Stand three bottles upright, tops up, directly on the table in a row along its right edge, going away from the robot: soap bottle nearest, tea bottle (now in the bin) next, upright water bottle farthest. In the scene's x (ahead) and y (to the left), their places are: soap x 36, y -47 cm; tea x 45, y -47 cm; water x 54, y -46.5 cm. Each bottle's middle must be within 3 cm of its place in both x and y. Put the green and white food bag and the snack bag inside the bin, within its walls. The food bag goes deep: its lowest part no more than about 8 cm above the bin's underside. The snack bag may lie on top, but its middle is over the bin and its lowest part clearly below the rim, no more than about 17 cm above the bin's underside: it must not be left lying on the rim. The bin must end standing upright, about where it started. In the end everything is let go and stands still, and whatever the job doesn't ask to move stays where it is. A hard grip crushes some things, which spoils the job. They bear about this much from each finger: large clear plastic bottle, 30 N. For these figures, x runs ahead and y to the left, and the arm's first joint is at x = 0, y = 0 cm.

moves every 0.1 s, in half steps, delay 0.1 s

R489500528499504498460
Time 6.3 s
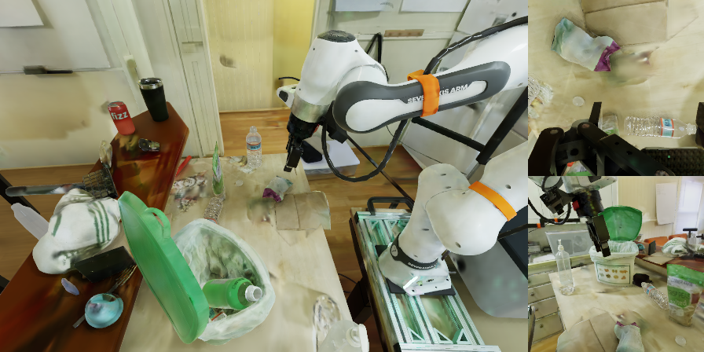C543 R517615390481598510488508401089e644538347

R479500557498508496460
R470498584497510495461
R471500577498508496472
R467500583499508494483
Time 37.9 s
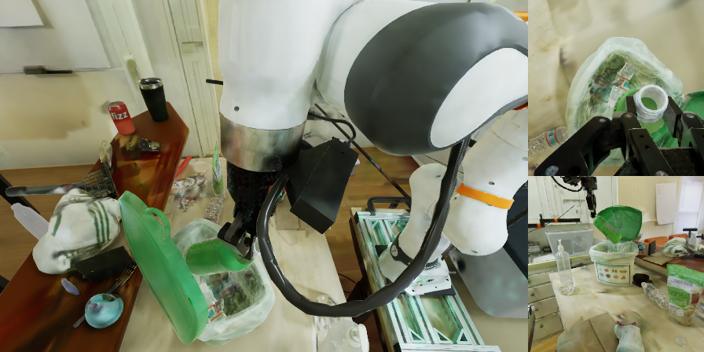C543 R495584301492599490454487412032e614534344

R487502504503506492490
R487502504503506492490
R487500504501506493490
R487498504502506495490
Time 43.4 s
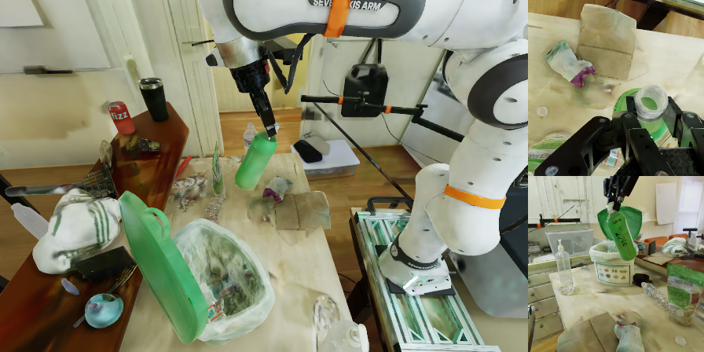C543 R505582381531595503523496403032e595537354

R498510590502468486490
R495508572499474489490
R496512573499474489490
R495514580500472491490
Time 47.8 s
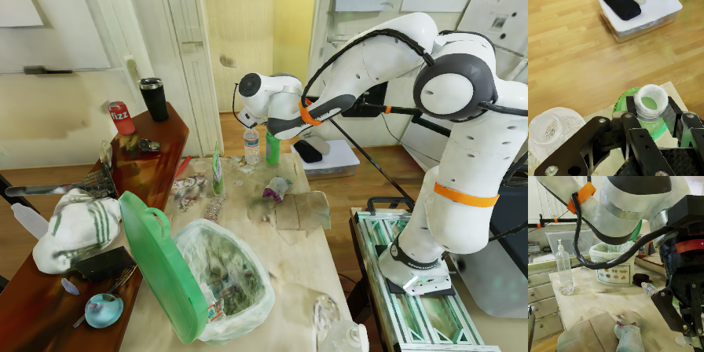C543 R510632468523575563595497469032e589540366

R494510514
R494506514
R494504514
R494504514503498501520
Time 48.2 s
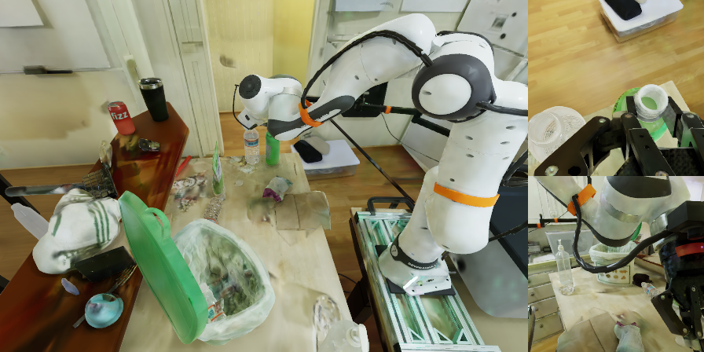C543 R510633468522574563595498469032e588541366

R495504512502500499520
R495504507500500500520
R496502504500500500513
R495498503
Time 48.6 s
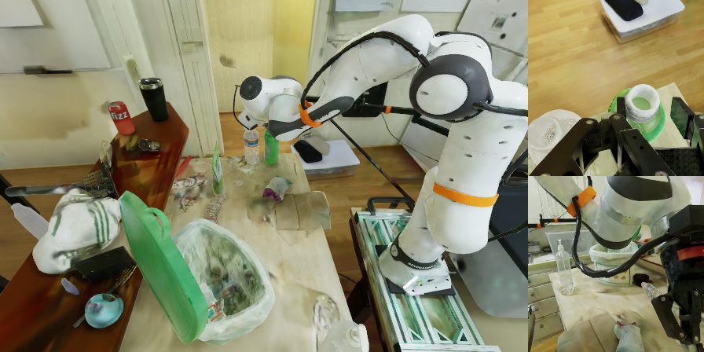C543 R510634470522574563595498469050e588541366

R496494502
R496494502
R498496501
hold
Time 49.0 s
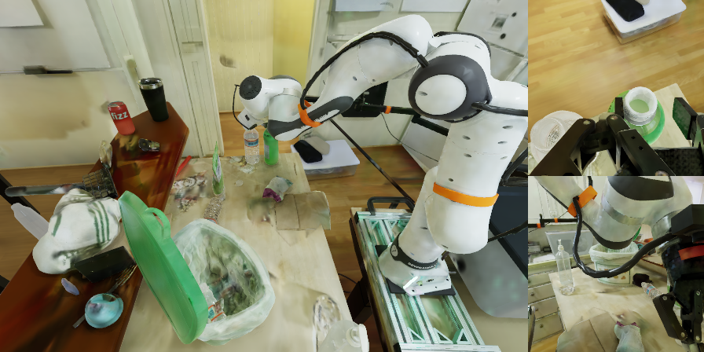C543 R509634470521574564595499470052e588541366

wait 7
R495478480
R490458462
R483442439496498500500
R481432416489496501500
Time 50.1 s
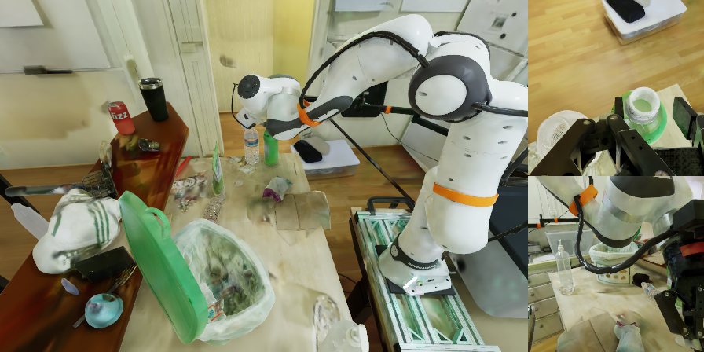C543 R508632469521574564595499470052e588541366

R480438401478492504500
R479446394468490507500
R484458405468488507500
R475466414465488506500
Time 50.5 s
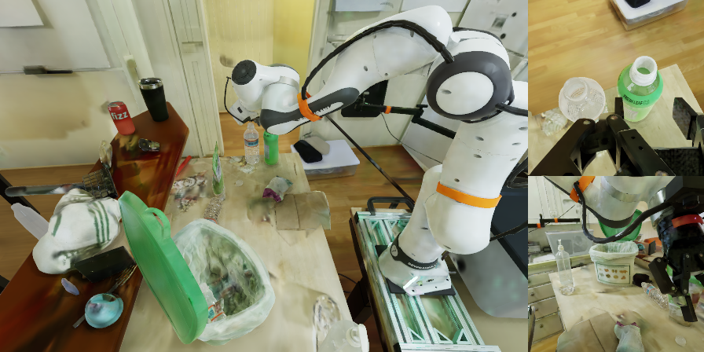C543 R502624457517580558596500473052e592539363

R464472418464486504500
R455476422464486504500
R441476426464486504500
R431478429464486504500
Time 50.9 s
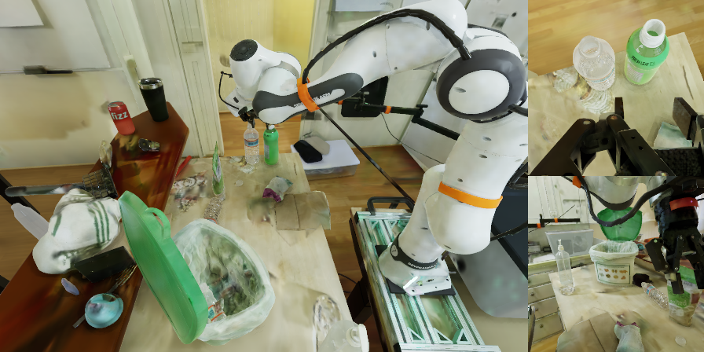C543 R496620447510589545598500479052e594538361

R424480433463486503500
R417484436463484503500
R413486441462484501500
R414488444462484501500
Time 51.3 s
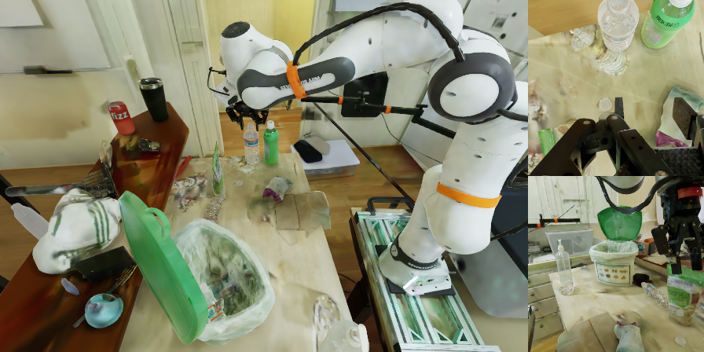C543 R486616437504595530599500485052e590540362

R413488445461484502500
R412488443459484502500
R423490453462486501500
R422492451460484500500
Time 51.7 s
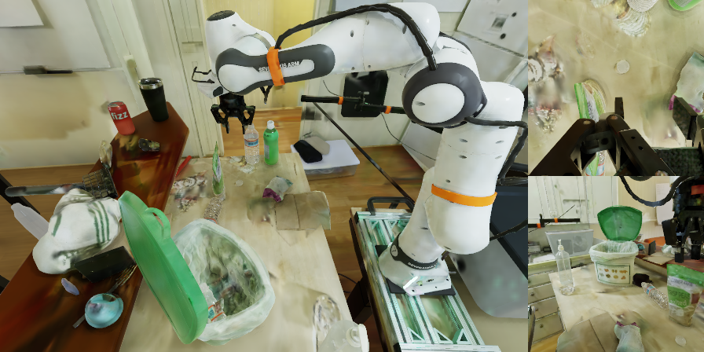C543 R475614428501599512600500492052e581544365

R425494452460482500500
R433496459462484501500
R439500463467486501500
R446504468470486502500
